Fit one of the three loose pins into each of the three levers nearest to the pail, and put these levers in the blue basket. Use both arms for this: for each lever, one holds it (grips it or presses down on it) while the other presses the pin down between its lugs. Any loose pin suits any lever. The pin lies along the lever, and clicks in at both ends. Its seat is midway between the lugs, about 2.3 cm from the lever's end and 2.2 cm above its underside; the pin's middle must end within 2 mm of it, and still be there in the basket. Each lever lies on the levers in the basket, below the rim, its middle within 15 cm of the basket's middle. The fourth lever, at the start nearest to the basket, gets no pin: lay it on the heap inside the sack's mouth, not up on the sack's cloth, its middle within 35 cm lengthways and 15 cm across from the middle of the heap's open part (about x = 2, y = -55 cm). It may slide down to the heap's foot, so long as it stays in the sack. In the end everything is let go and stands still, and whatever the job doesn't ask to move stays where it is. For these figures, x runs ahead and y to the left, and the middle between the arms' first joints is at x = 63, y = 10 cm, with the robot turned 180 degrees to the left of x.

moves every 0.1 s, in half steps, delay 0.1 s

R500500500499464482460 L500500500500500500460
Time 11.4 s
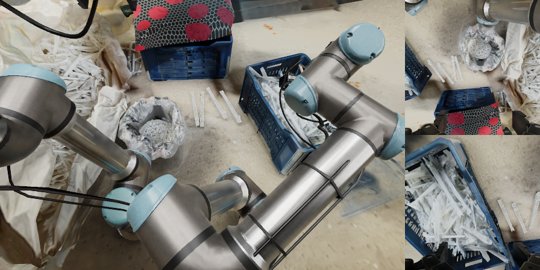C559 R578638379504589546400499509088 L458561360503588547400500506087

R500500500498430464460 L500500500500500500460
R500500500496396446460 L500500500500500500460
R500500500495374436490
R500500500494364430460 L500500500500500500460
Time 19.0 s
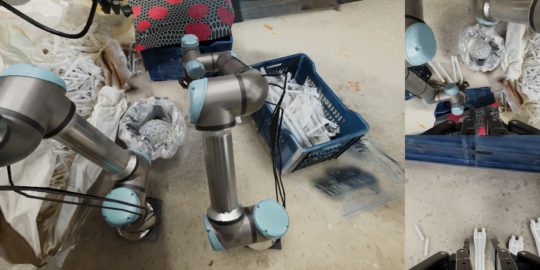C559 R487733462500600500599500515030 L458561360503588547400500506014

R500512498
R500512498
R500512498
R502512500
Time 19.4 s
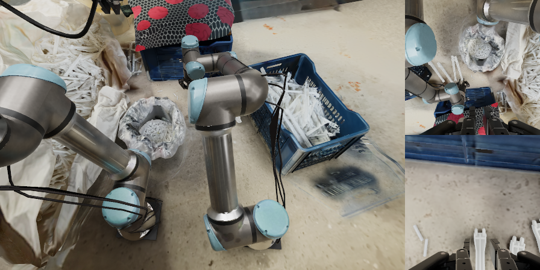C559 R487735462500600500599500515030 L458561360503588547400500506014

R502512500
R502512500
R502512498
R502512498
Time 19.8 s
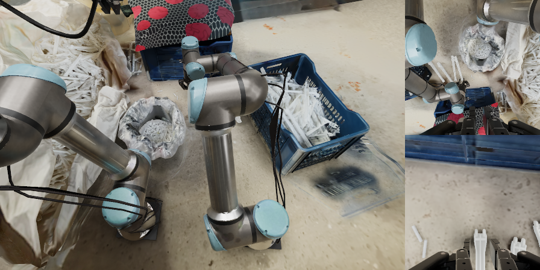C559 R487736462500600500599500515030 L458561360503588547400500506014

R502512498
R500512500
R500512500
R500512500
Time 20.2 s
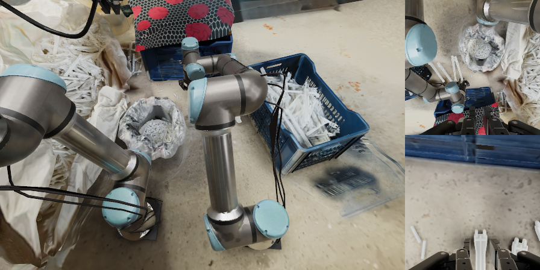C559 R487737462500600500599500515030 L458561360503588547400500506014

R500510500
R502510500
R502510498
R502512498
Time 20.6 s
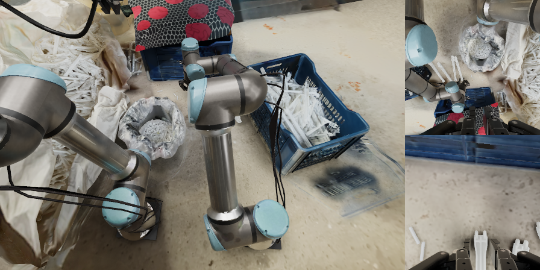C559 R487738462500600500599500515030 L458561360503588547400500506014

R502512498
R502512500
R500512500
R500512500
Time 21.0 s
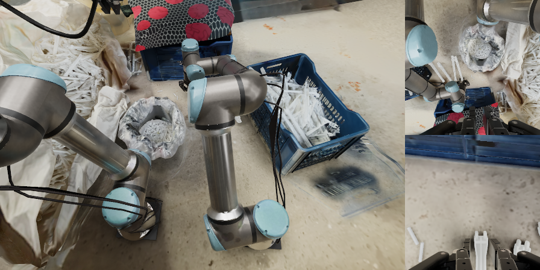C559 R487739462500600500599500515030 L458561360503588547400500506014

R502512500
R502512500
R502512498
R502512498
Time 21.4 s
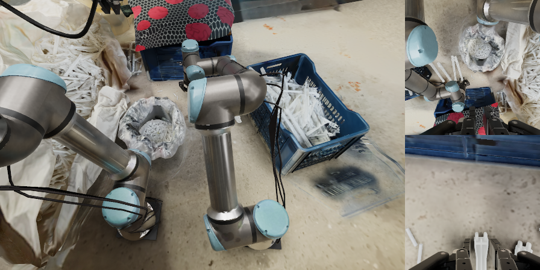C559 R487739462500600500599500515030 L458561360503588547400500506014

R502512498
R500500500
hold
R500498500
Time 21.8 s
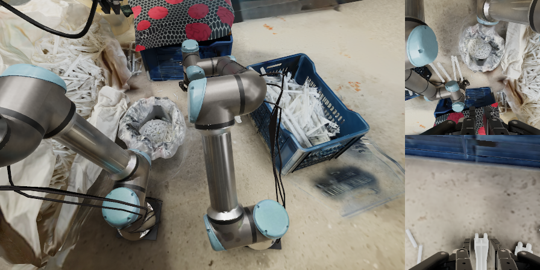C559 R487740463500600501599500515030 L458561360503588547400500506014

R500496498
R500494498
R500494500
R500496500
hold
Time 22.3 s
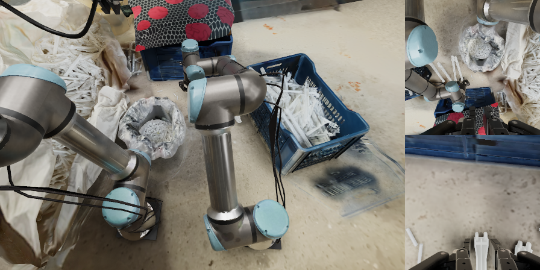C559 R487739462500600500599500515030 L458561360503588547400500506014

R500492500
R502484500
R502484500502500500470
R502486500502500500470
R502492500502500500470
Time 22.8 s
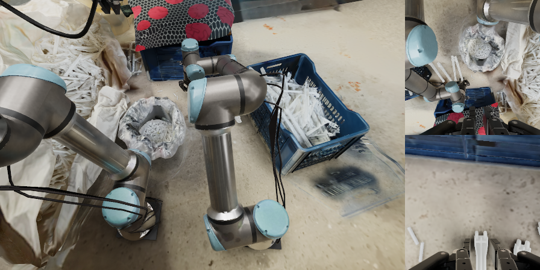C559 R487738462500600500599500515030 L458561360503588547400500506014

hold
R502500500500500500480
R500500500500500500483
R500500500500500500483
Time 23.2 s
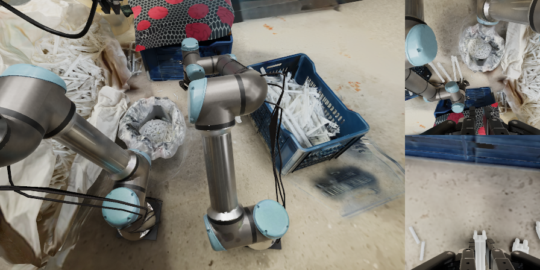C559 R487737462500600501599500515018 L458561360503588547400500506014

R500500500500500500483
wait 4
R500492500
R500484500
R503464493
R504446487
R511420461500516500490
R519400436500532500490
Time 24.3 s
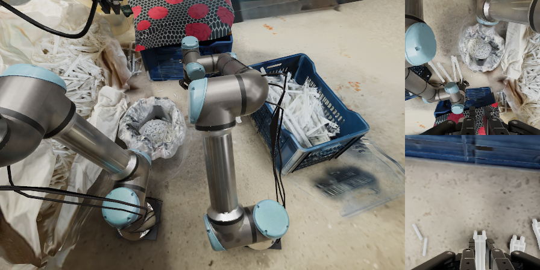C559 R488734461500600501599500515018 L458561360503588547400500506014

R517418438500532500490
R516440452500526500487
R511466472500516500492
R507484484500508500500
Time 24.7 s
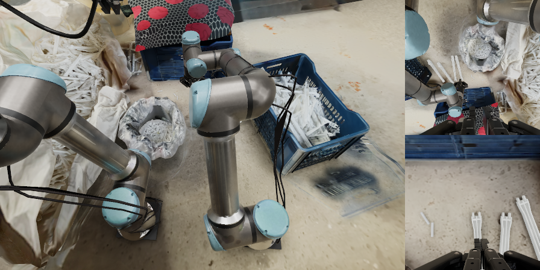C559 R489724455500600501600500504002 L458561360503588547400500506014

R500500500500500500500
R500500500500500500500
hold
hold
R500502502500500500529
